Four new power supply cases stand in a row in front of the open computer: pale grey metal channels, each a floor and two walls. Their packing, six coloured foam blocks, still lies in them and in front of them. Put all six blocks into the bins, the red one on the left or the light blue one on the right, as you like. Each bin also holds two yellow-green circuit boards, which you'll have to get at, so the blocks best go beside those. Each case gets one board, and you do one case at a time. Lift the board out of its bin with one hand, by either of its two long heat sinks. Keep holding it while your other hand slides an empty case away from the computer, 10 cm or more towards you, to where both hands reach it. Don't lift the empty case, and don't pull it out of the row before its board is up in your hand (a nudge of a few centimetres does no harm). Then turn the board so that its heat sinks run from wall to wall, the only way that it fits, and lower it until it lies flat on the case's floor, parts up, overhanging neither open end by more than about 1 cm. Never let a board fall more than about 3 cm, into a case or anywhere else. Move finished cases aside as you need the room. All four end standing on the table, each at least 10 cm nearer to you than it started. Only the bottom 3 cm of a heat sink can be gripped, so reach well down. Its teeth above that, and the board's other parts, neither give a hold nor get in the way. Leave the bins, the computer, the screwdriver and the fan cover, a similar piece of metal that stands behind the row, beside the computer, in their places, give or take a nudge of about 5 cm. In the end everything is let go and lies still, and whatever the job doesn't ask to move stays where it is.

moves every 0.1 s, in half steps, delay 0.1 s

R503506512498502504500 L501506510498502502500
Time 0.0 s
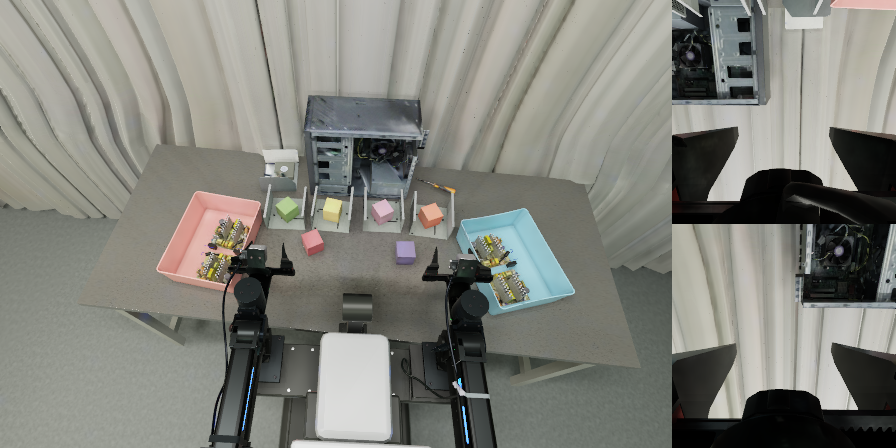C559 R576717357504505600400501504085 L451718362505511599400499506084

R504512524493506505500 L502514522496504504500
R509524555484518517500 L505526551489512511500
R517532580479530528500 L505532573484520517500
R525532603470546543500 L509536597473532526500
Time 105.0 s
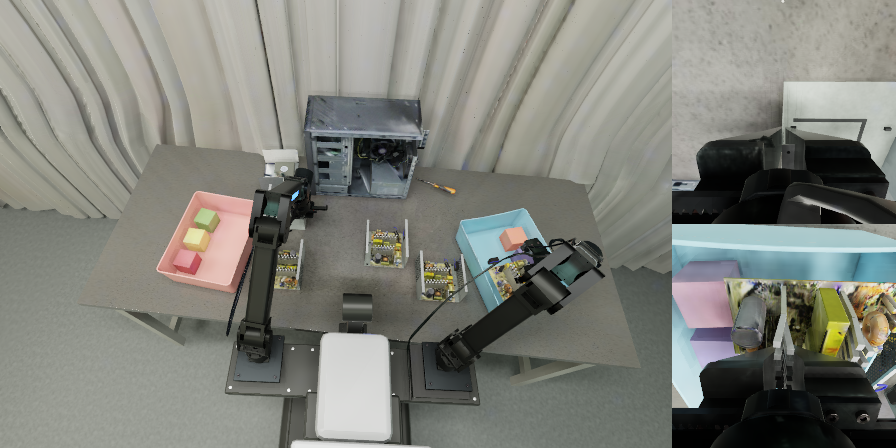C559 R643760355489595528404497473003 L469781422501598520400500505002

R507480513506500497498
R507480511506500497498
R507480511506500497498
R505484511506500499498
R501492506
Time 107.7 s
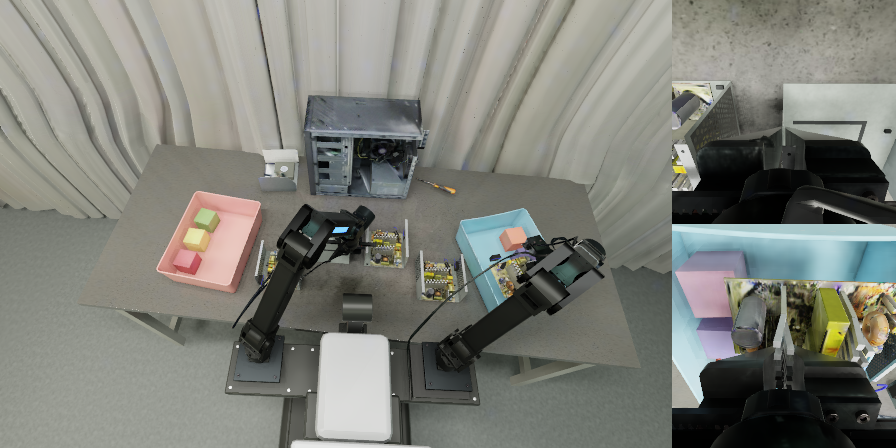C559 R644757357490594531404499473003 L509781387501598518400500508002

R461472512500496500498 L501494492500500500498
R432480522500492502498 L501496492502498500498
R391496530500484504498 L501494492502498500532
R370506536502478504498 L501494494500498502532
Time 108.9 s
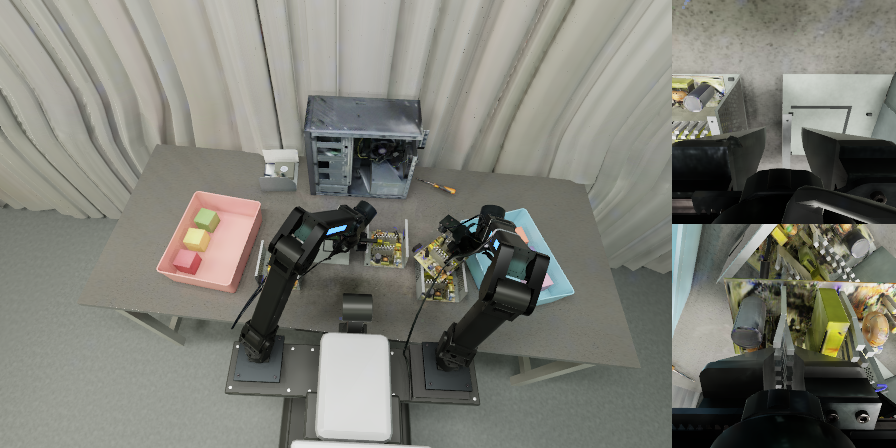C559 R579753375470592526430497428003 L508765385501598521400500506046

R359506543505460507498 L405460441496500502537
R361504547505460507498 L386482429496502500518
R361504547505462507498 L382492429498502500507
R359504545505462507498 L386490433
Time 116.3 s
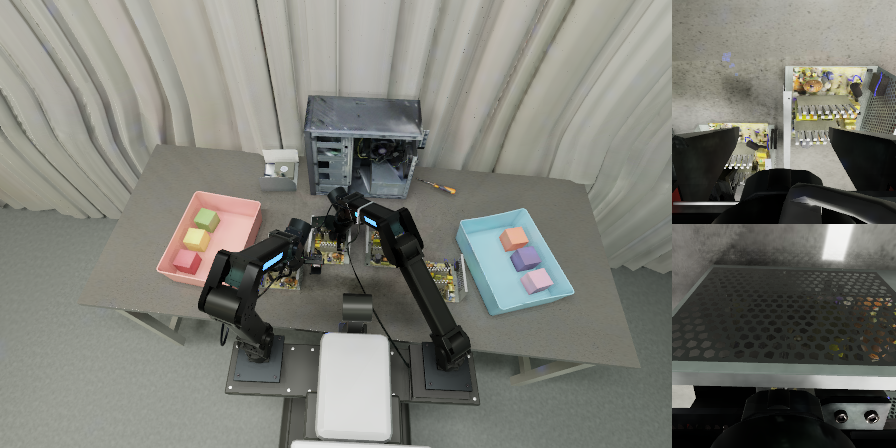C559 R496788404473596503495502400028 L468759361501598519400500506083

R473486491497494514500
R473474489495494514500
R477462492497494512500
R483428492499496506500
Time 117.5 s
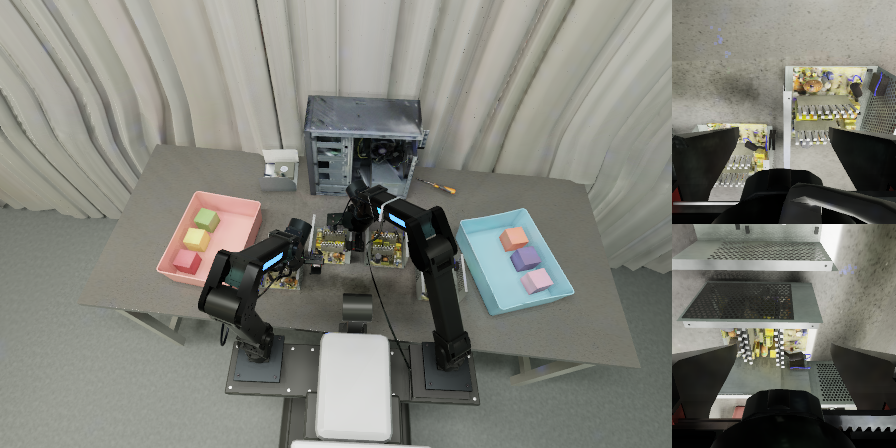C559 R513762384471596500495498400084 L468759361501598519400500506083

R583486405503496508500
R581484407503496508500
R577486411503494508500
R565488424503494506500
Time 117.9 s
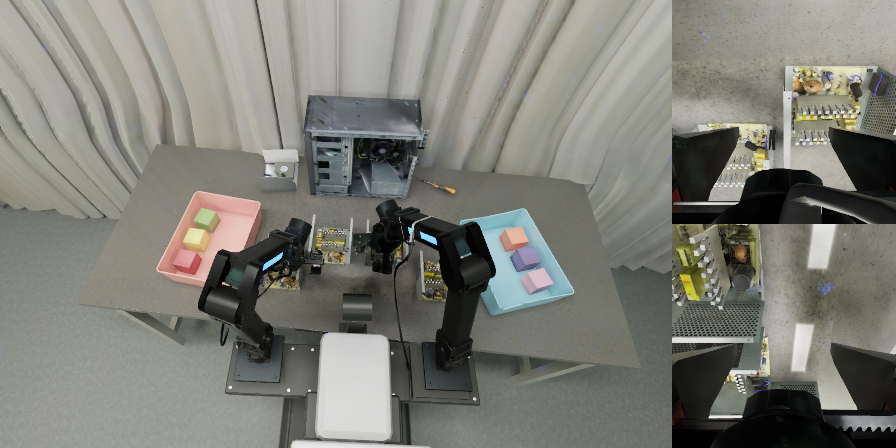C559 R532760366470595500494499400084 L468759361501598519400500506083

R552490437503494506500
R528490456503494506500
R513490471503494506500
R499492486501496508500
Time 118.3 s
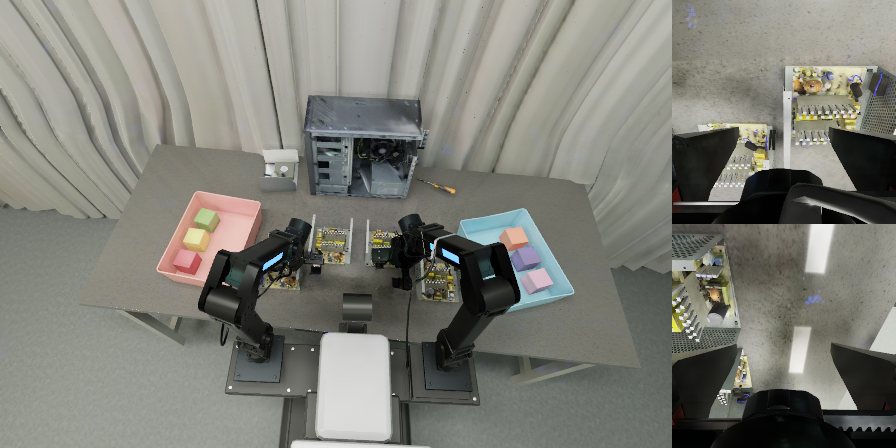C559 R541759358470595501495500400084 L468759361501598519400500506083

R493494493501496508500
R488494495501496506500
R486494495501496506500
R488492497501496506500
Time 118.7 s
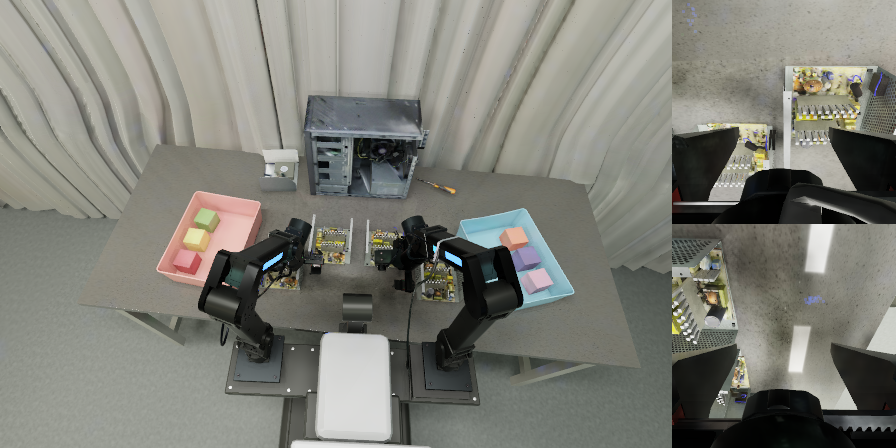C559 R542759357470595501496500400084 L468759361501598519400500506083

R488494497501496506500
R490496497
R494498497
R496498500
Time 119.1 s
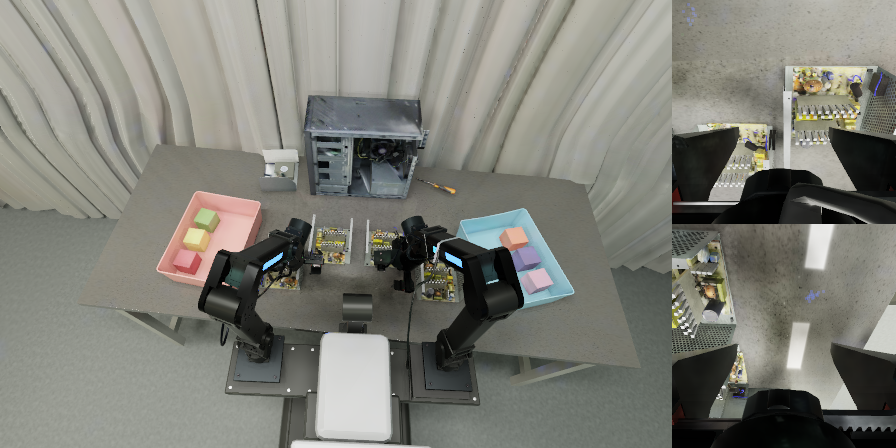C559 R541759356467595501497500400084 L468759361501598519400500506083

hold
hold
hold
hold
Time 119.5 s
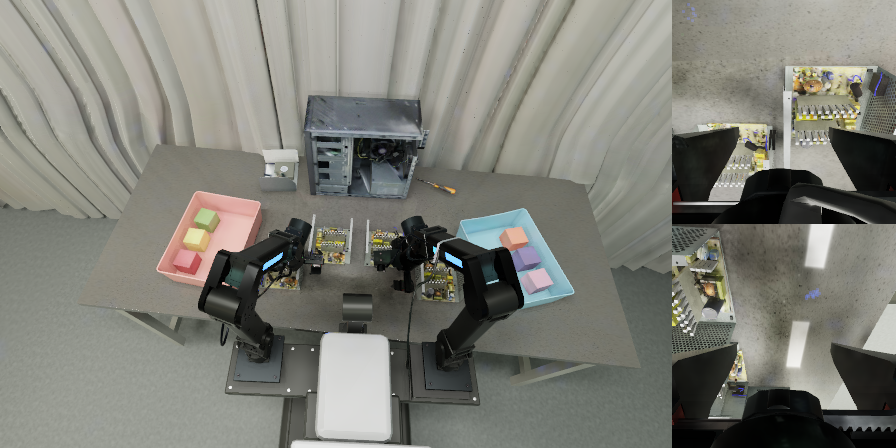C559 R540759356467594501497500400084 L468759361501598519400500506083

hold
hold
hold
hold
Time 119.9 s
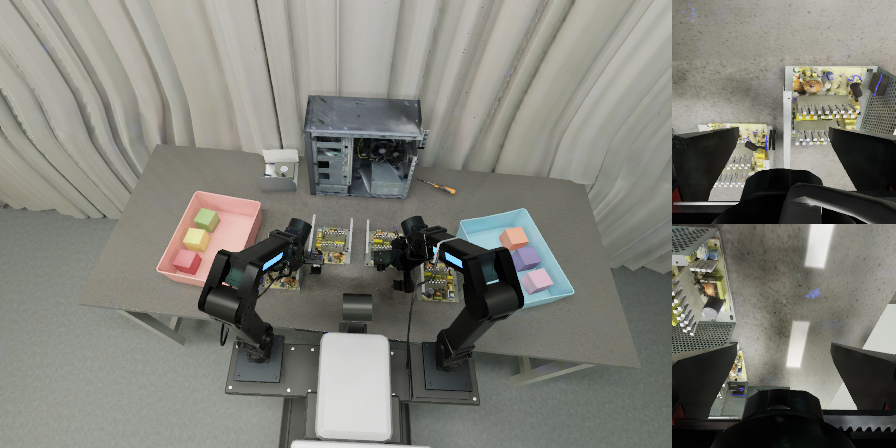C559 R540759356467594501497500400084 L468759361501598519400500506083

hold
hold
hold
hold
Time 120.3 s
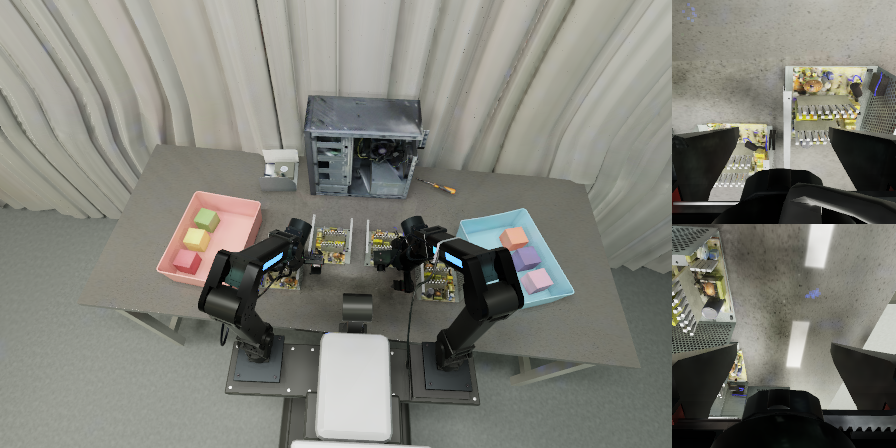C559 R540759356467594501497500400084 L468759361501598519400500506083

done
